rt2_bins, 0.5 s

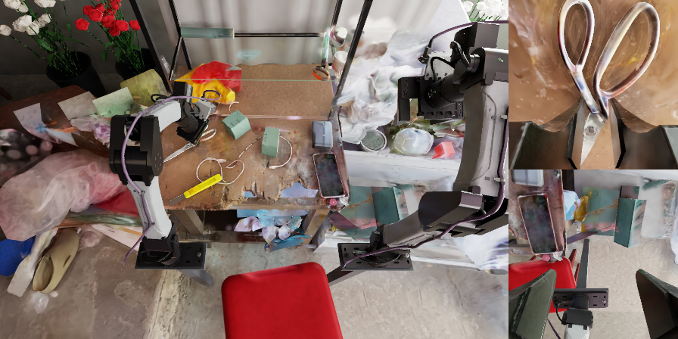R 281 -358 300, 46 -1 -89, 1 -100 1, 87. L 410 281 21, 30 -13 -94, -54 -84 -5, 25. Camera -164 37 855, 48 2 -88, 1 -100 -2

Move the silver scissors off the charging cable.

0 128 128 128 128 128 128 0 128 128 128 128 129 128 255
